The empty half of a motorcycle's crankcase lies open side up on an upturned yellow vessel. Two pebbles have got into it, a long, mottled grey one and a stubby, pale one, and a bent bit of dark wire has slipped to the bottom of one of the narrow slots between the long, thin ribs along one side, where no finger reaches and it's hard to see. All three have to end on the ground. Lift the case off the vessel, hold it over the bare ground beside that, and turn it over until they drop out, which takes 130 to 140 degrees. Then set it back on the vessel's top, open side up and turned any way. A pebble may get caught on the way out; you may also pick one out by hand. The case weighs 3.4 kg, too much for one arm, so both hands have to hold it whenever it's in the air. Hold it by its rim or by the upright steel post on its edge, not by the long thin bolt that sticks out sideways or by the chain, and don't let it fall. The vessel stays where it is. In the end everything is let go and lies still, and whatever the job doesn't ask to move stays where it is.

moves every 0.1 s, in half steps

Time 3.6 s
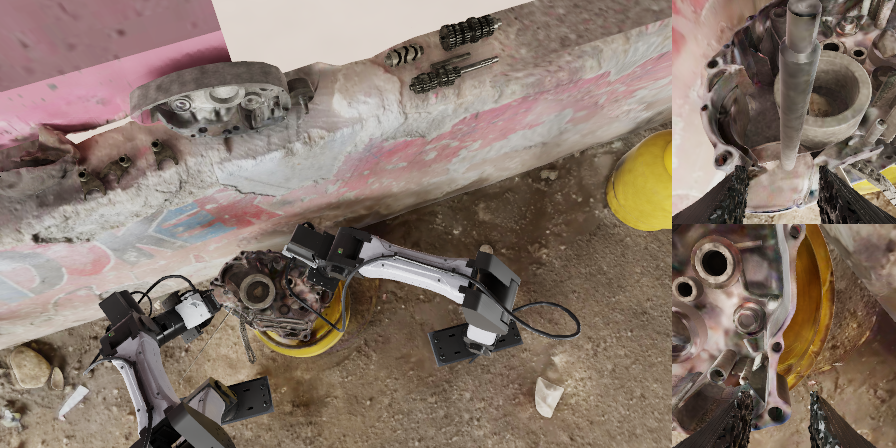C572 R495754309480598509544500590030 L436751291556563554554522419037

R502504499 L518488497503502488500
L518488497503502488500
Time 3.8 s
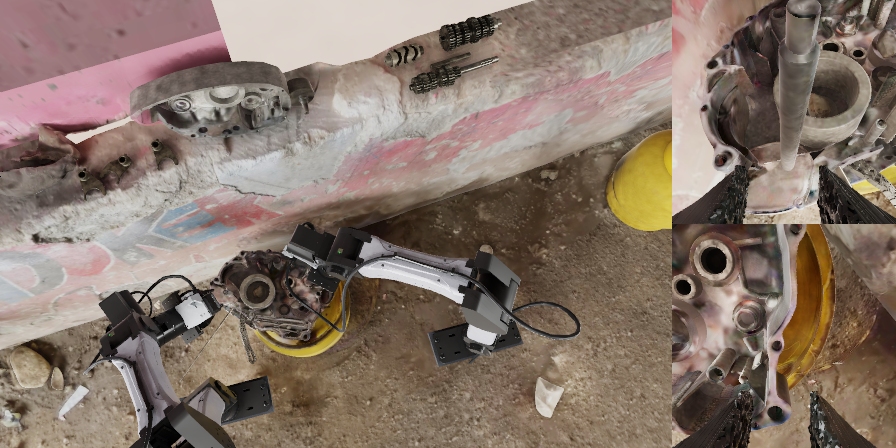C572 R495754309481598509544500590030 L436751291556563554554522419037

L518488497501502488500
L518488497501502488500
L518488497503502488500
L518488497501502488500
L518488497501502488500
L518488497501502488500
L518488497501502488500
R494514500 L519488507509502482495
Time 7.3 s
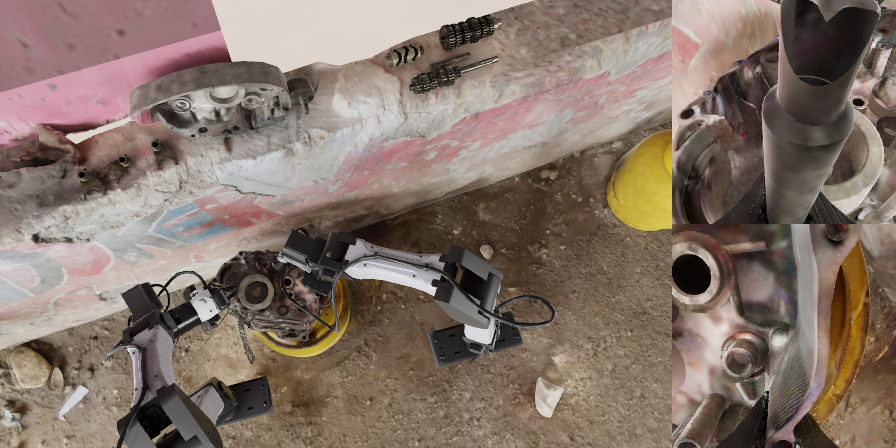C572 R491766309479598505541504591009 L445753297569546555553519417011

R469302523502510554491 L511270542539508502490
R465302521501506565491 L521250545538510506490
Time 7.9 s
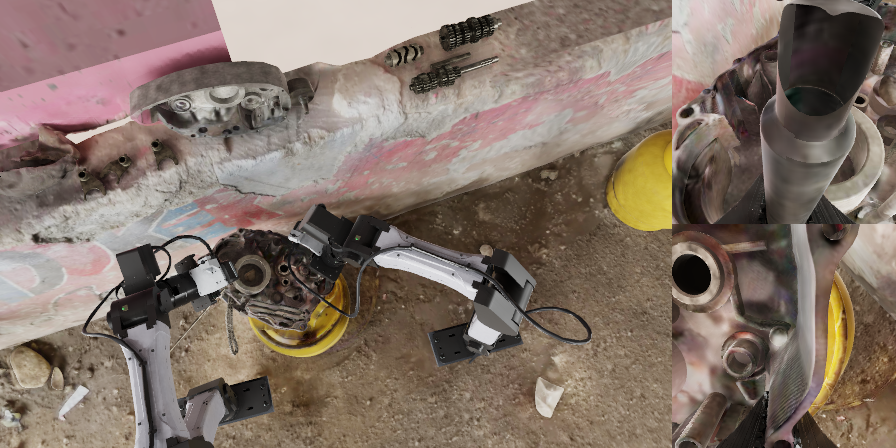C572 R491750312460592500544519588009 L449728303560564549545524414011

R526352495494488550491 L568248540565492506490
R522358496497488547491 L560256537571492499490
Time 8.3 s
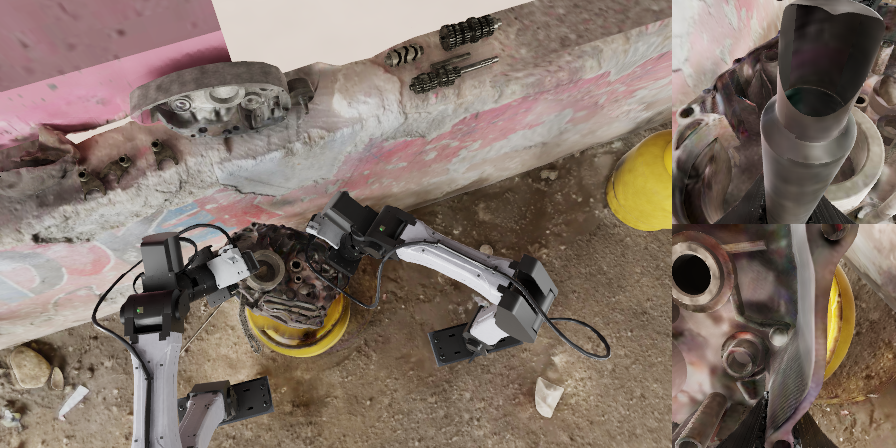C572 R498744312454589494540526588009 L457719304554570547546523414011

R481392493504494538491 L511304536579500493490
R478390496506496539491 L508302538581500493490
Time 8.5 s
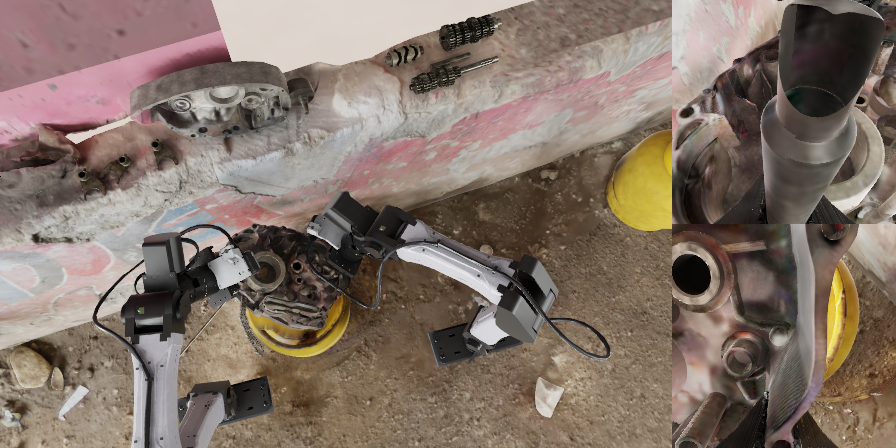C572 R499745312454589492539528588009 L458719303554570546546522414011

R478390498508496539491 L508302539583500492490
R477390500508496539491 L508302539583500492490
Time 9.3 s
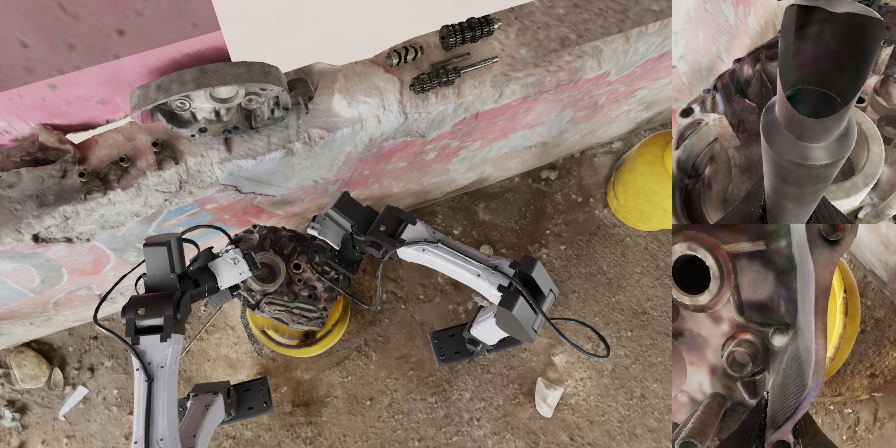C572 R499745312454588492538528588009 L459719303552571546547521414011

R533348517517492544491 L567234541594486484490
R556332524522490548491 L588206541602482476490
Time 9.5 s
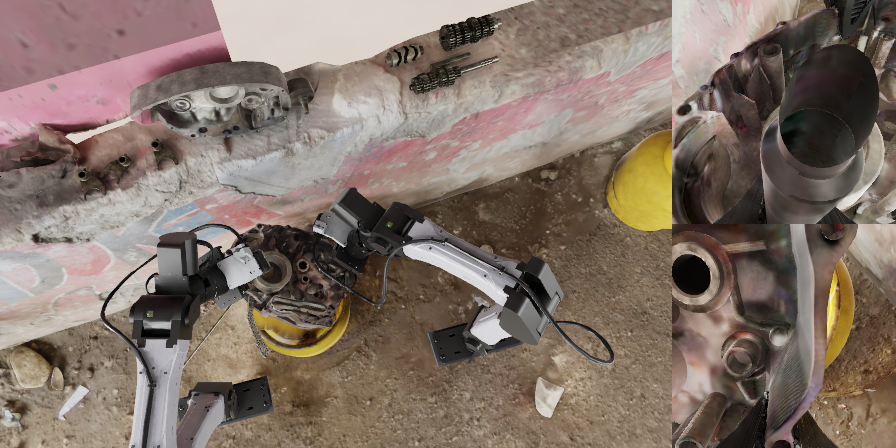C572 R504742313454589492536527589009 L463717302548574547548523415011

R569324527528490547491 L601190540607478465490
R573324530534488549491 L599180538610474456490
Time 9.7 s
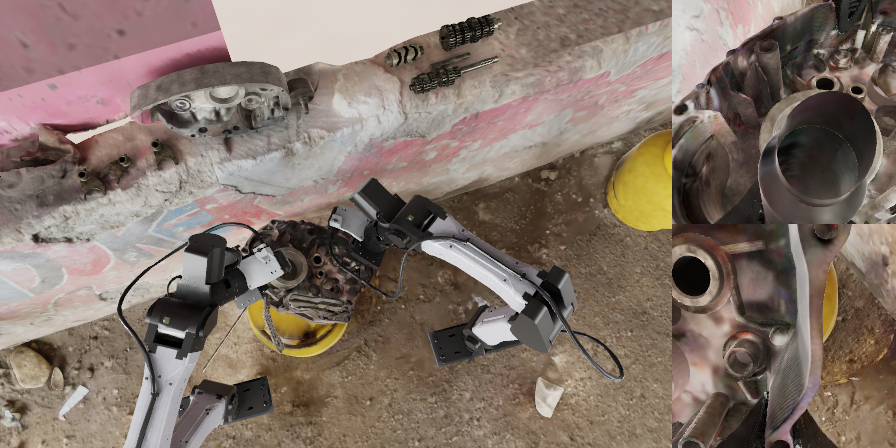C572 R512737316454589494535524591009 L472712303546573551549527417011

R566328533540486550491 L594182536608470449490
R559330533544484552491 L587182532605466444490
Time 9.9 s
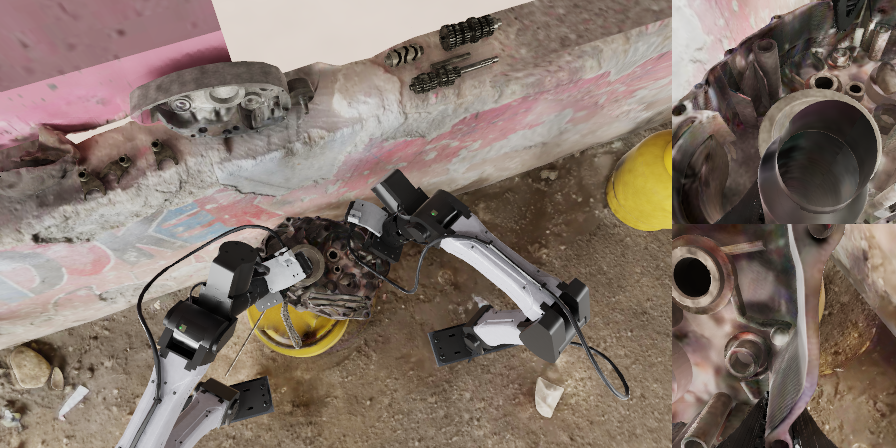C572 R520733317452588496532521592009 L480708302543570556551533420011

R552328544555482555491 L582182535605464444490
R549324555565482557491 L581182539603464441490
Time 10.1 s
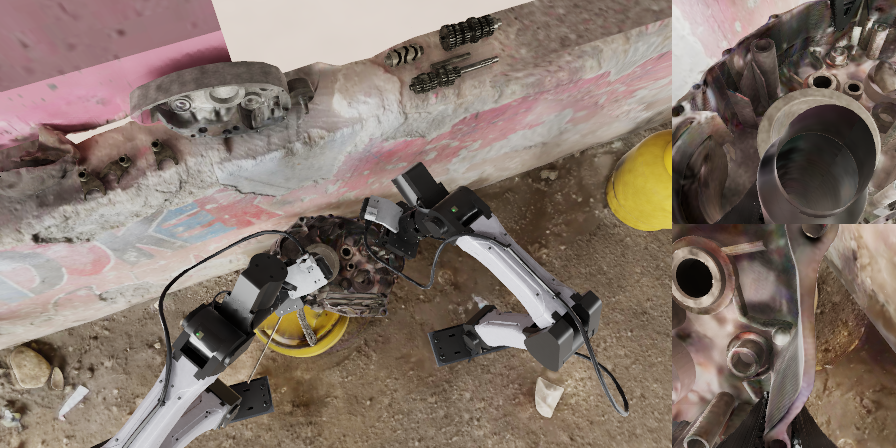C572 R524730319451587497529519594009 L486706301541569560551537423011

R547310569582482564491 L579180543606464446490
R543296578595480568491 L579178538608464447490
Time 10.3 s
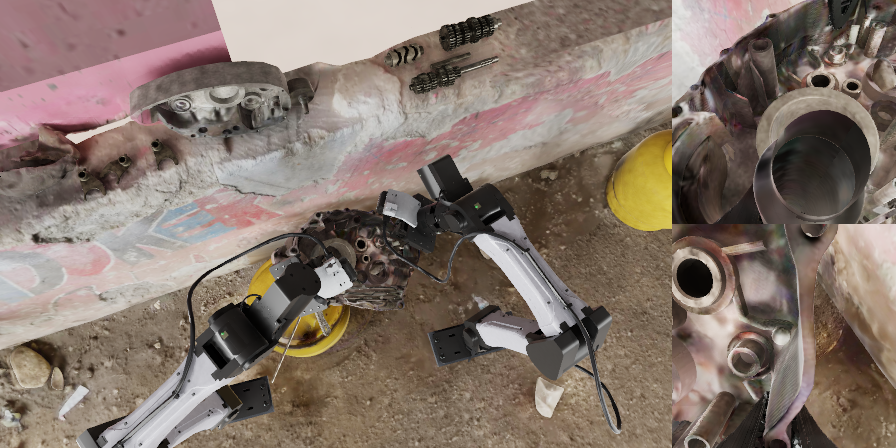C572 R533725323446584505525510596009 L497701301536564568550548428011

R536278579606476573491 L574178533609466451490
R531266577615474573491 L568180525608466453490
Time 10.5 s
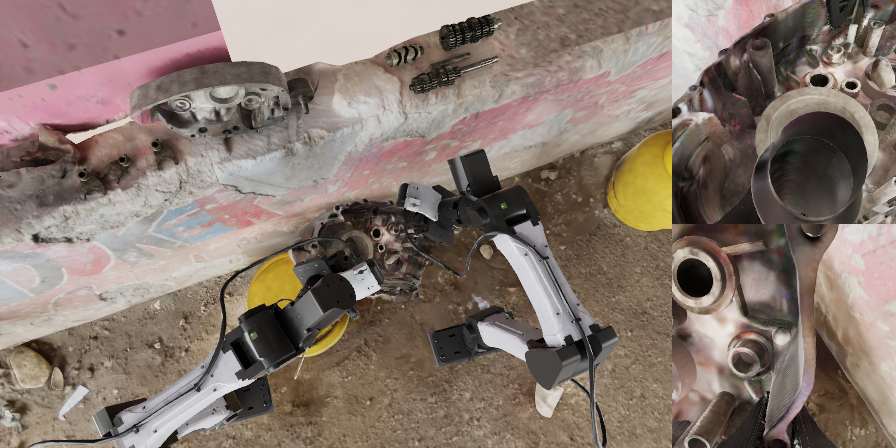C572 R541720328441580515523499597009 L506697303531558576547560435011

R525254567619470572491 L557184518606472455490
R519240559625468572491 L549184511602474455490
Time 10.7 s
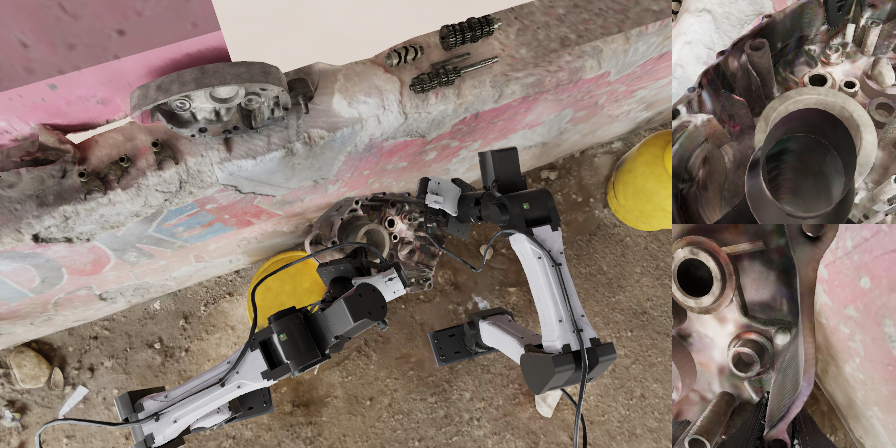C572 R546716331437575521523491597009 L512694304528552581544568441011

R513224549630466571491 L538182504599478457490
R512206541635464568491 L530176498597482458490
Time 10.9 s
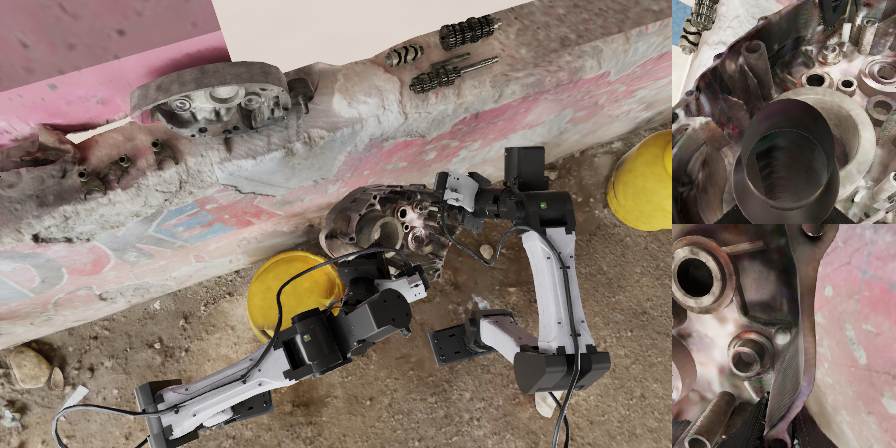C572 R551712335432568529523482596009 L519691305526545586536578448011

R509190527636464563491 L522172489598488454490
R509180513638464557491 L516168480594494451490
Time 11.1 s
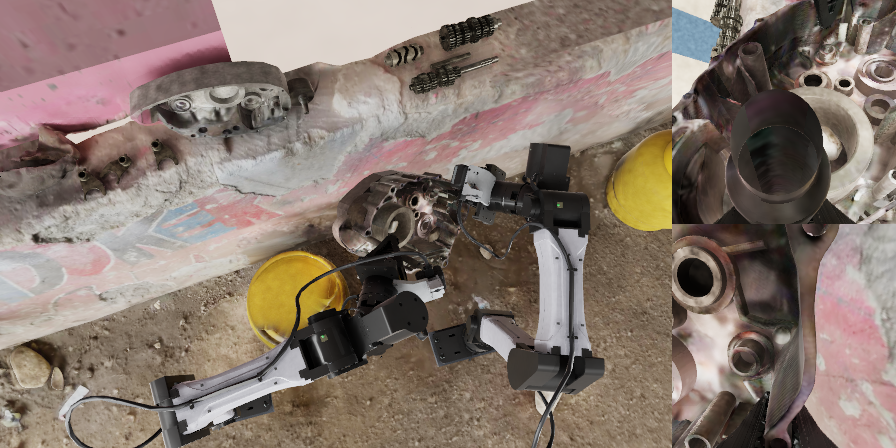C572 R557703340428556540526469591009 L526685307525534591526588460011

R505180495634464549491 L510168470593500449490
R505184481629462542491 L511170461593506449490
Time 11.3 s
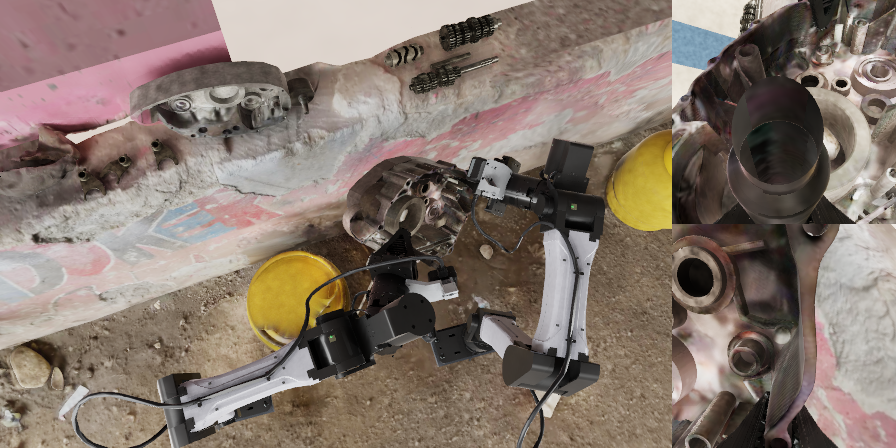C572 R560695343426546548530459586009 L530680308526525593519593470011

R503182466628464531491 L506168454594512447490
R502184455628464523491 L506168448598516446490
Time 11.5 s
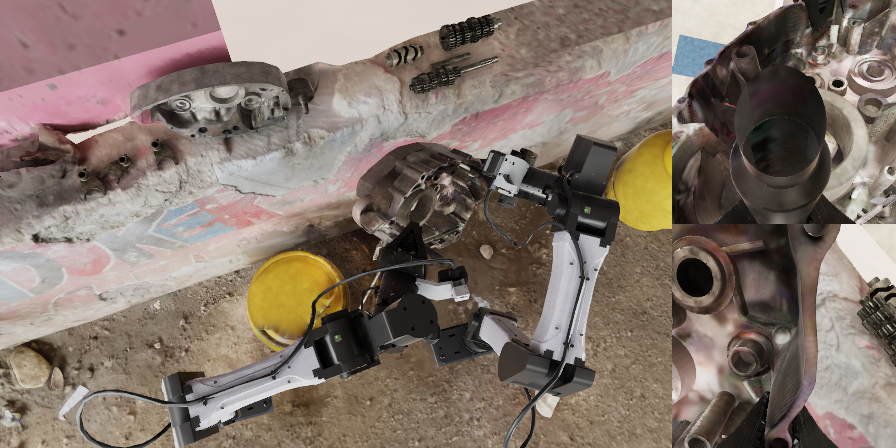C572 R564685346426537556533449579009 L534674309528516595515597479011

R499186444627468512491 L501174444602518447490
R496186431624472503491 L496178439608520447490
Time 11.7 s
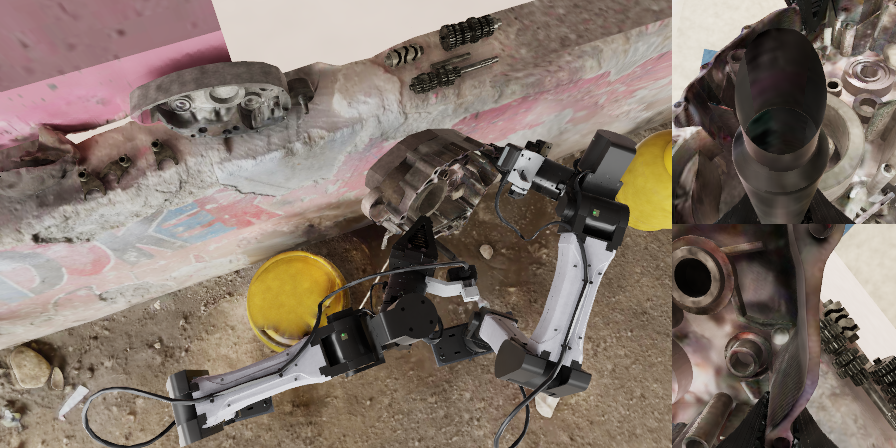C572 R567677348425527561536439571009 L537669310530508595511599489011

R497176414625480491491 L488182437615522445490
R497162398628490481491 L483184435621526444490
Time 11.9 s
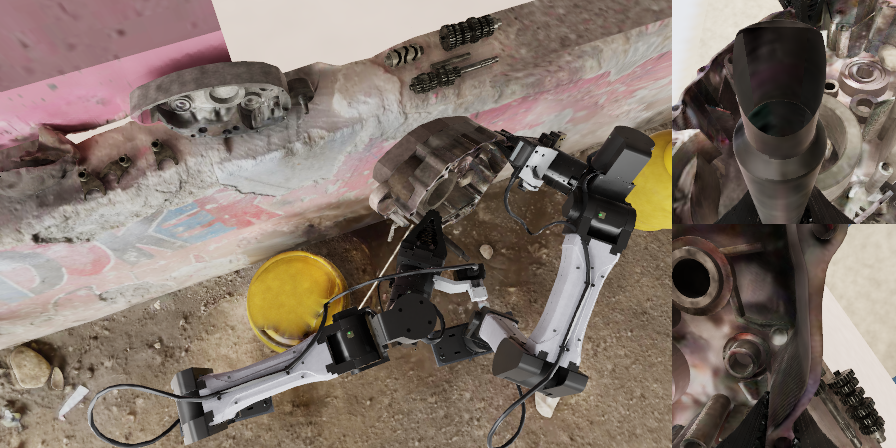C572 R570668349426518564537431562009 L540665311531499595509600498011

R494150380632498474491 L476192435627528440490
R488142364634508466491 L470202438633528439490
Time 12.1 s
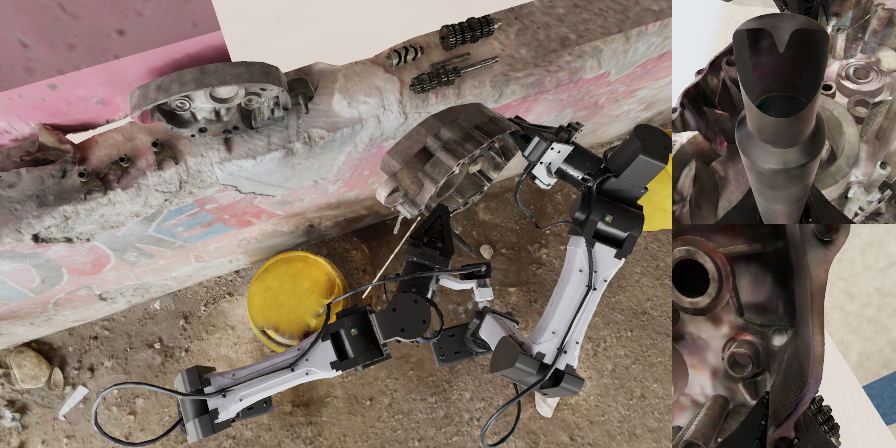C572 R572659349427510567538425553009 L542659311534491593508599507011

R478136347639514462491 L459212439637530434490
R466130329646520460491 L451222439640530431490
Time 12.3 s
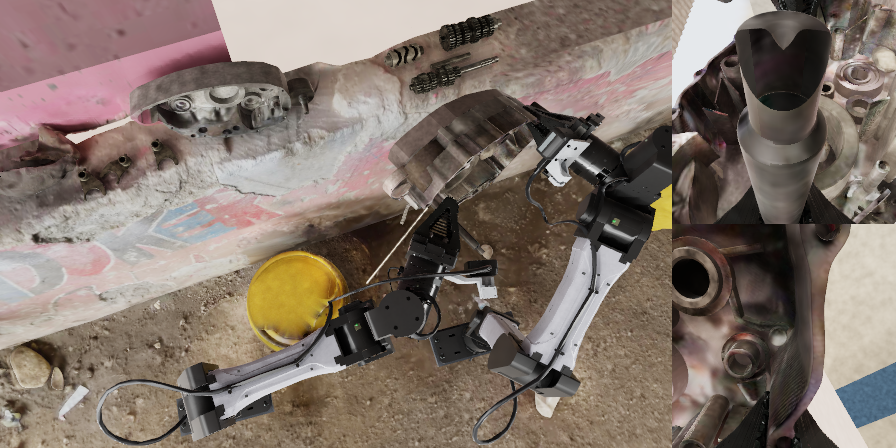C572 R575652349428505570539420546009 L544656312537484592509599514011

R453132309652522459491 L438232437643530427490
R440134288657526458491 L429242435645530426490
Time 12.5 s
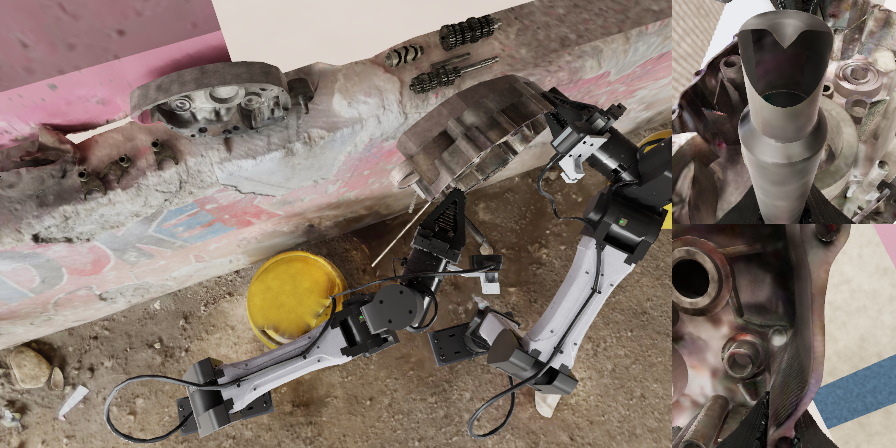C572 R578643349431499572539415536009 L546652314539473588511596524011

R426140266664526462491 L414248428647530425490
R415172267651522465491 L409262417634528429490
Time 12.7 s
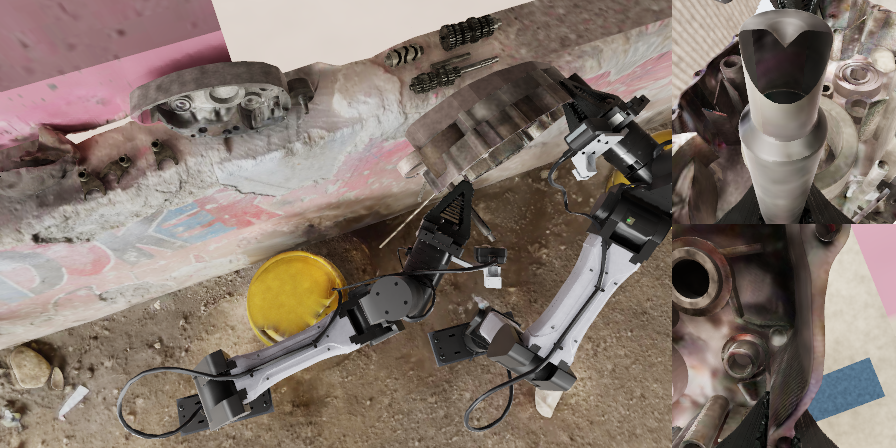C572 R582633349434492575536409521009 L549648317542459581517591537011

R400176246656520470491 L395264409634526429490
R388192224659514480491 L379264398635524433490
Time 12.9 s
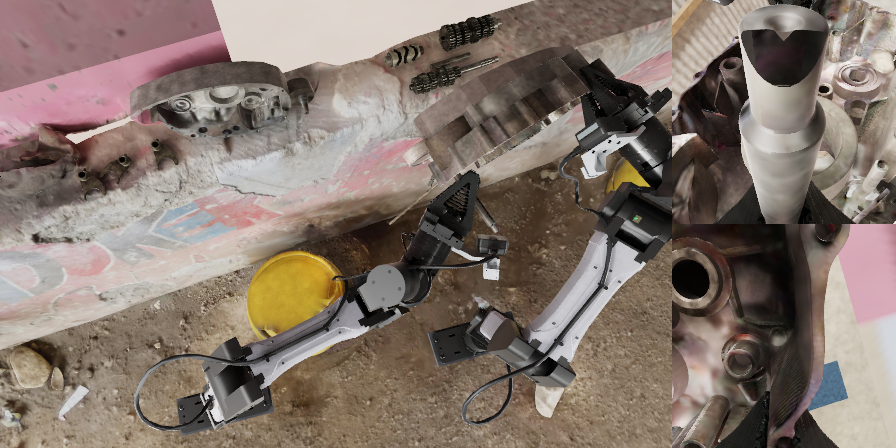C572 R585625347438484577531405506009 L551646320545446571524584549011

R376210206661508489491 L364264385634522437490
R367240187663500497491 L349270371631518445490
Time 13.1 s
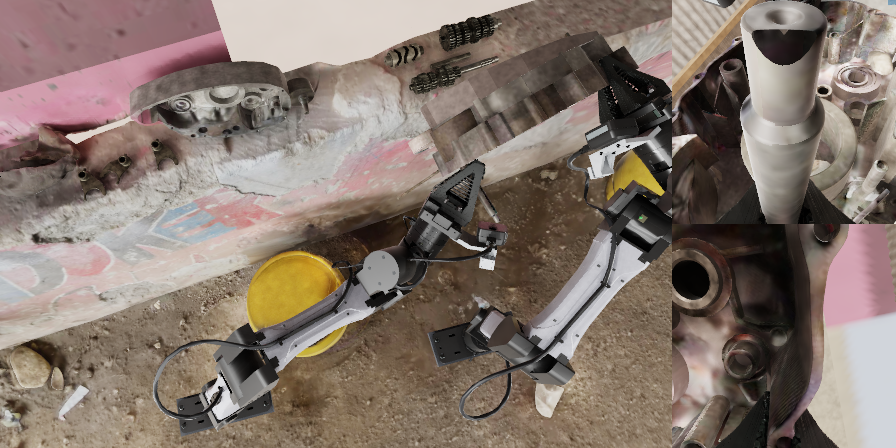C572 R586617344441475577528404491009 L552643322547435559529575559011

R360266173665492502491 L338276360630514451490
R366302168665486510491 L331286352628510457490
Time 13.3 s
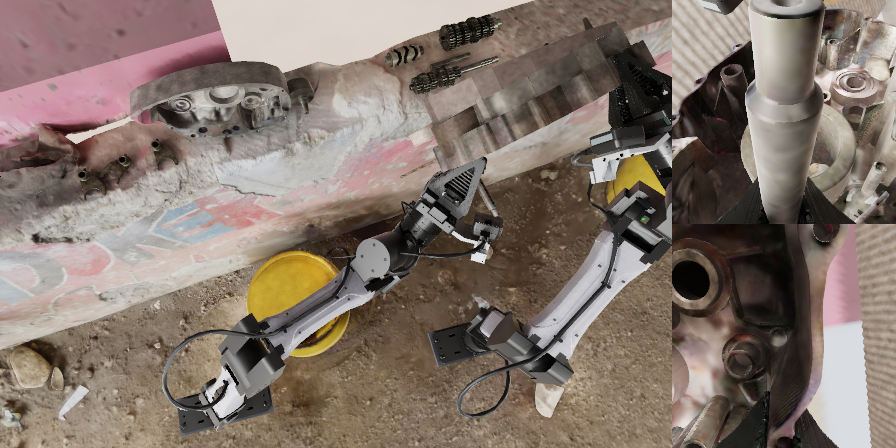C572 R585610339442465574526406476009 L551640322552427545532566568011

R374336166663482518491 L329294347625508460490
R388374168658480527491 L330304341620506463490
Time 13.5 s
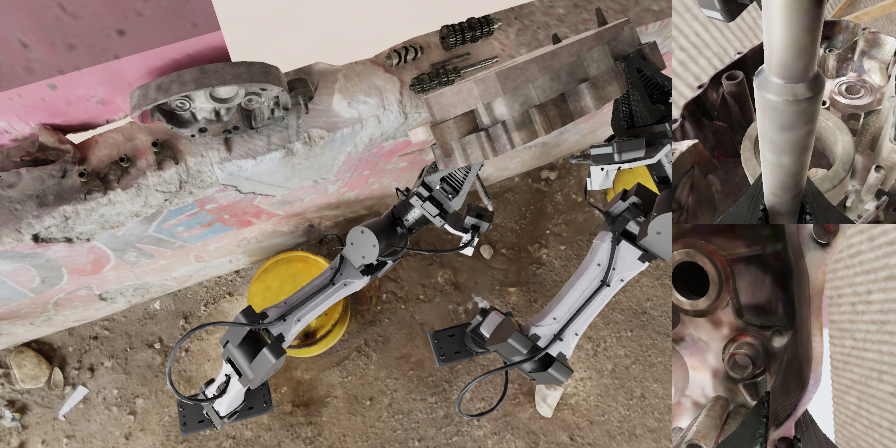C572 R585608335444453569528412462009 L550639322557424531532556576011

R399398167655478531491 L333308331615506466490
R401408169648478528491 L337304316608506463490
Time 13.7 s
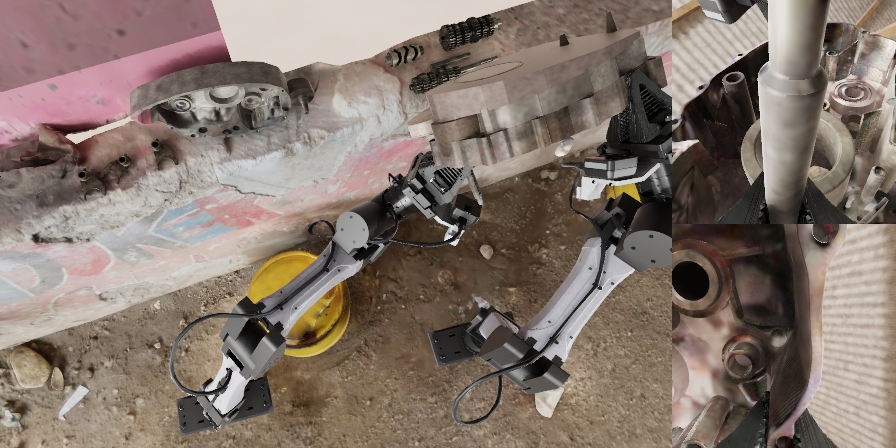C572 R587610331450441563533419451009 L549640323565426520531549581011

R400408171641476522491 L340298304602506460490
R403408176633478520491 L341294302596504454490
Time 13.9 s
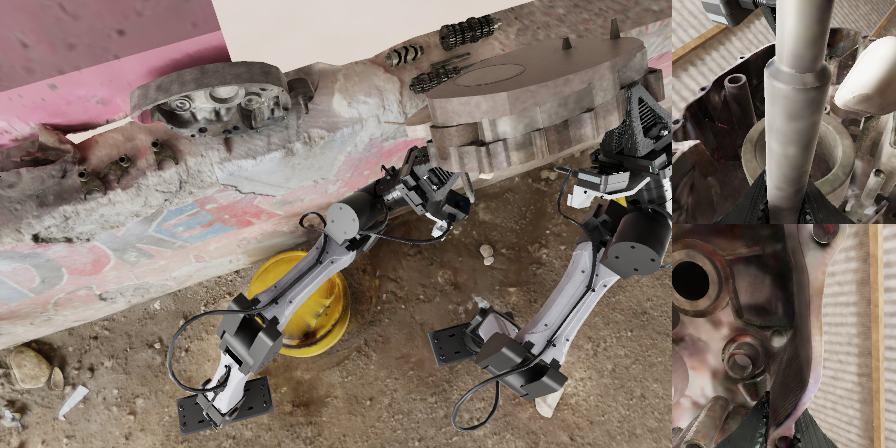C572 R587611327453432557537427443009 L548639322569429510531542585011

R408412186626478516491 L347294302589506450490
R408414209615478511491 L353300312576506444490
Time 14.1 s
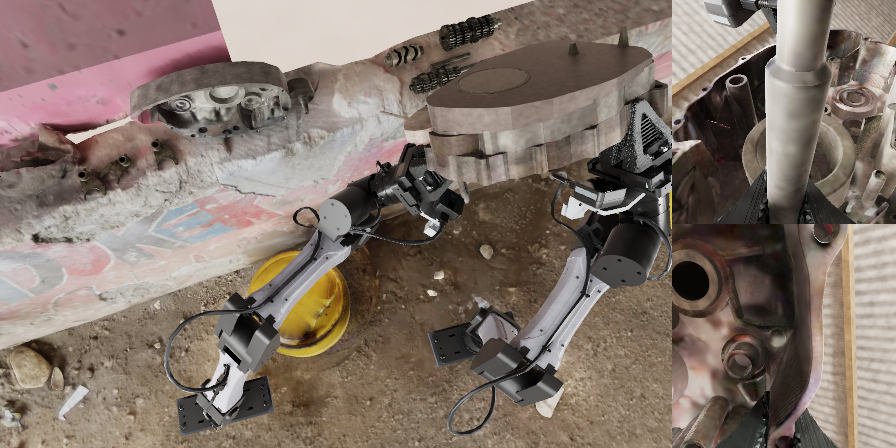C572 R587610323456427552538432437009 L546638321572430504531537588011

R408418232604478506491 L358308322564506441490
R411422251595478503491 L364316332554506438490
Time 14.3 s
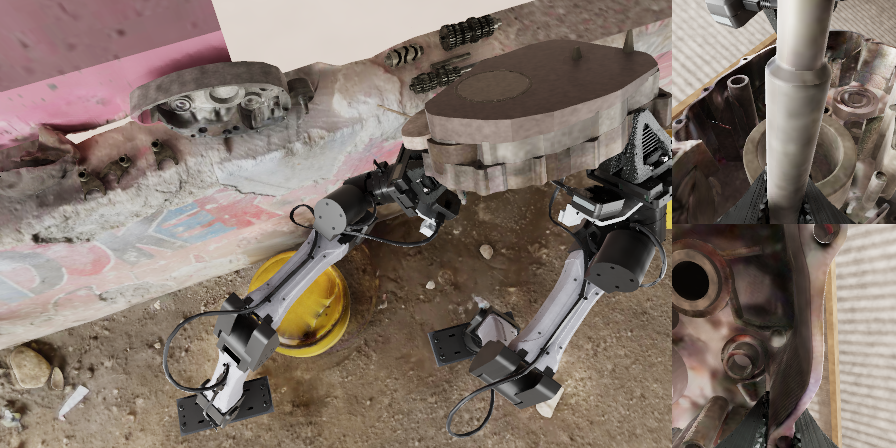C572 R585608318456422545539438432009 L545636318572431497531529590011

R418428264586478503491 L368320339548506439490
R422430271582480504491 L373322344544508439490
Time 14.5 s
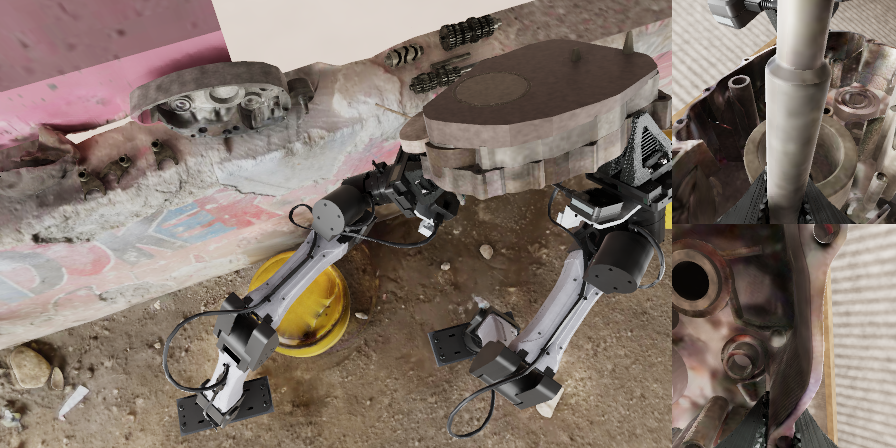C572 R585608317456422544539439431009 L545636317572431496531527591011

R421432275582480504491 L374322347542508439490
R423432275580480503491 L374324349540508438490
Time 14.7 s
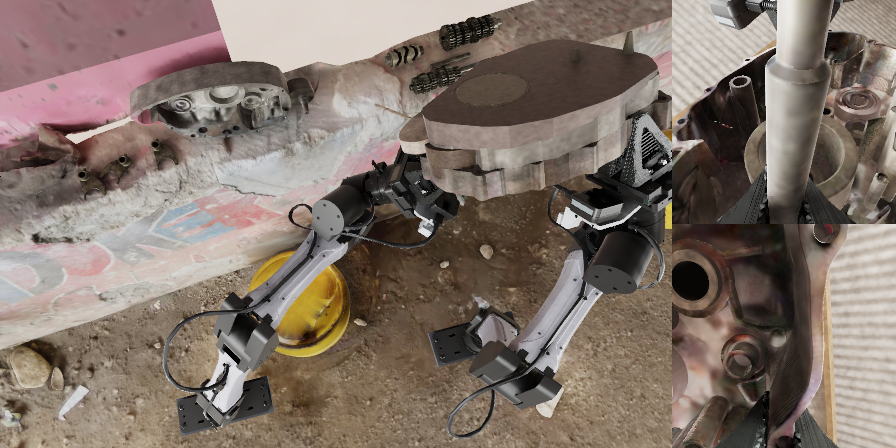C572 R585608317456422544539439431009 L544636317572431495532527591011

R423432277580480503491 L373324351540508438490
R423432277580480503491 L375324351540508438490
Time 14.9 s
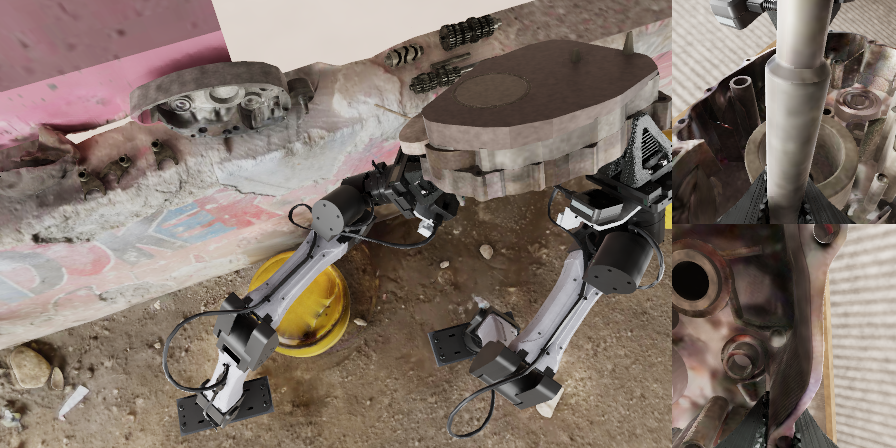C572 R585608317456421543539440431009 L544636317572431495532526591011

R425432278580482503491 L375324351538508438490
R425432278580482503491 L375324351538508438490
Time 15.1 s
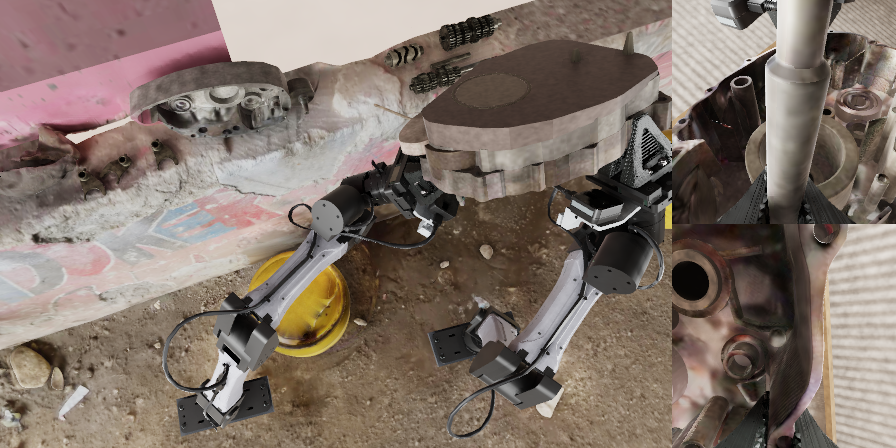C572 R585608317456421543540440431009 L544636317572431494532526591011

R424432280580482503491 L375324353537506440490
R424434280580482503491 L377324354537506440490
R426420316563484499491 L375330366524508430490
R428406349547486494491 L374336378511510422490
R418394363537486485491 L377336391496508416490
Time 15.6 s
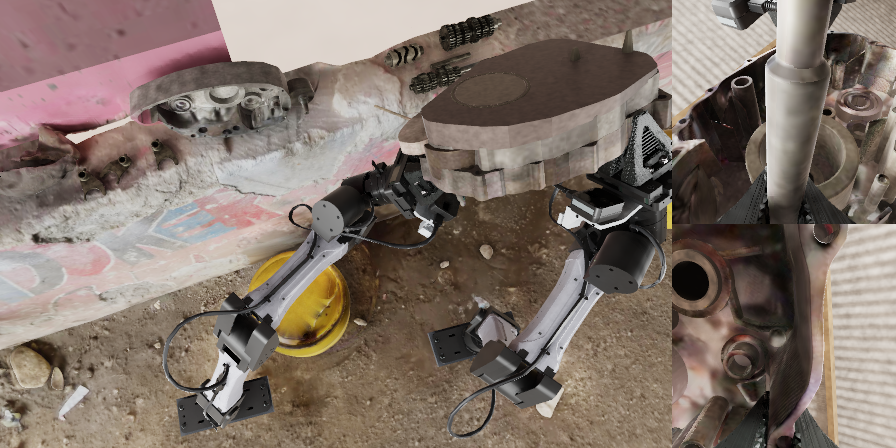C572 R584606318454423545538437432009 L544635317570429496532527591011

R410384375529488479491 L378338402483504410490
R412390384520490479491 L384342408475502412490
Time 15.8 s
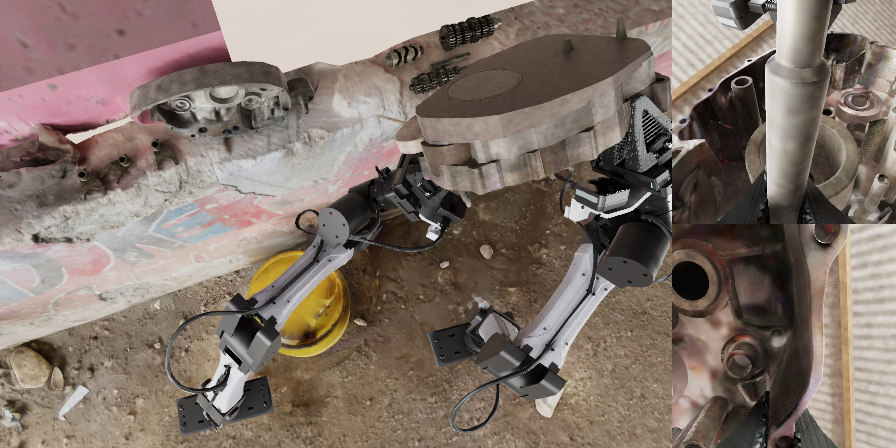C572 R582604321447431550534429438009 L545635317565424503534532589011

R411392386516492481491 L389346413469500417490
R409398386515494483491 L391348416465496424490
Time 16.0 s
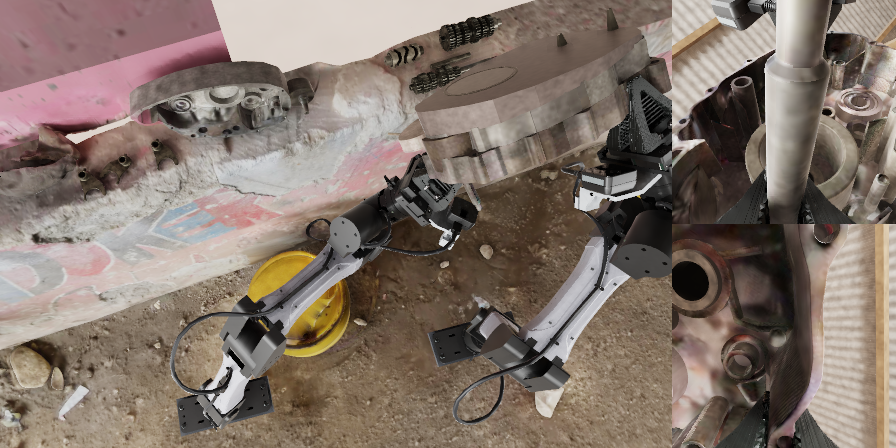C572 R582604327443443559529419449010 L547637318559420514536541584011

R403396380514494485491 L387346415466492428490
R396402372516494488491 L383346412468488437490
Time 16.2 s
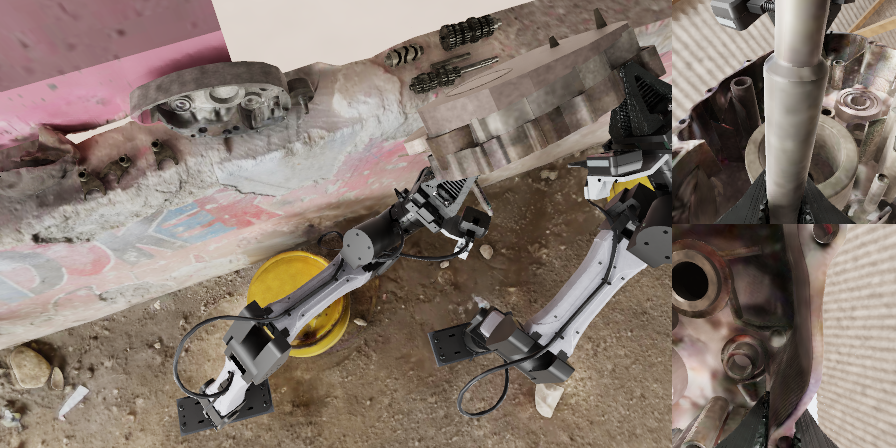C572 R582606333439456566524410463010 L550640319554420528537552577011

R390402364515496490491 L381342411468484443490
R389416368514496494491 L376344410470482452490
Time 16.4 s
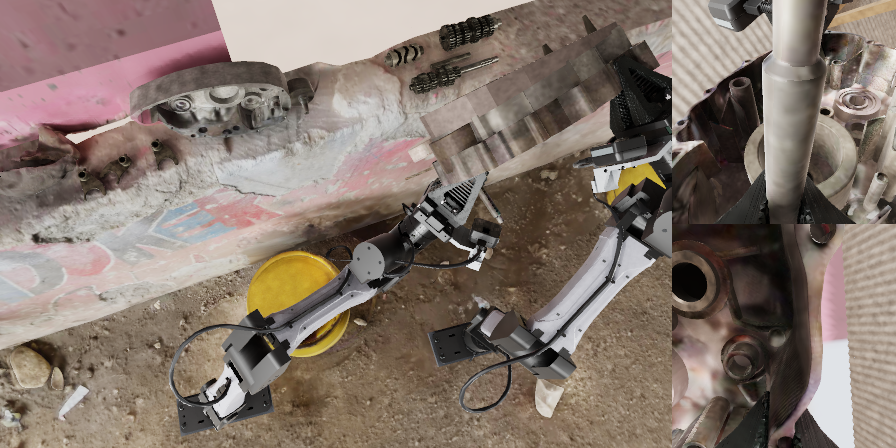C572 R583608336437465569523406474010 L552641318551423537537559572011

R390428374512496495491 L375346413472480457490
R392446381511494497491 L369350420475480462490
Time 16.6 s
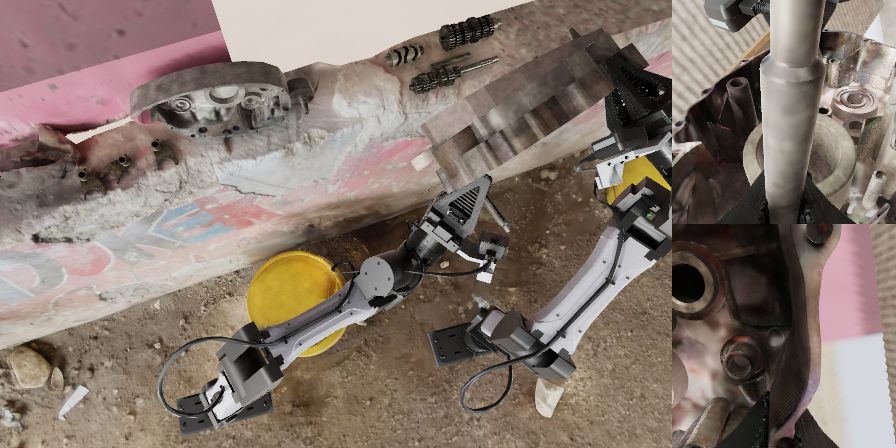C572 R583614340435478572525403493010 L553643315549432554533572561011

R392454387511494497491 L366348423481480464490
R393464392511494499491 L362344422485484465490
